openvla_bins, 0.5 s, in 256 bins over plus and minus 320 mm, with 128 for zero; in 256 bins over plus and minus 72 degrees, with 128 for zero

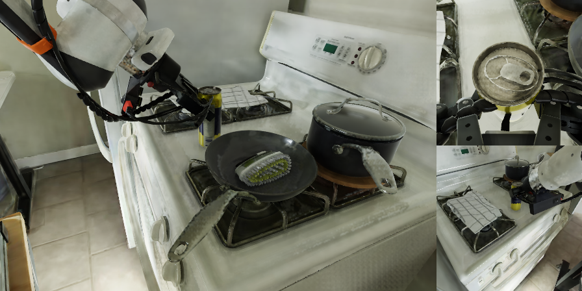R -24 -84 623, 70 52 50, 19 53 -82, 58. Camera 354, 4 -85 -53

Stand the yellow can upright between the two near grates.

128 128 128 128 128 128 48
